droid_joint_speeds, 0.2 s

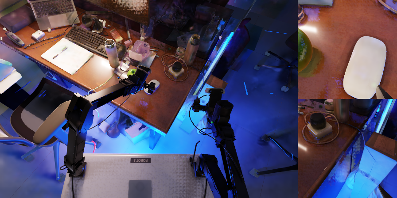R joints -6 43 32 -14 -4 -2, 302 -321 170, 90 -1 -44, -2 -100 0, 86. L joints -39 118 91 -20 -13 -11, 456 -8 76, 64 -22 -74, -35 -93 -3, 85. Camera -111 -26 872, 50 -2 -87, 0 -100 2

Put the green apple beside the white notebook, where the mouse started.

[0.00, 0.00, 0.00, 0.00, 0.00, 0.00, 0.02, 0.56, 0.19, 1.04, -1.31, 0.52, 0.46, 0.02]
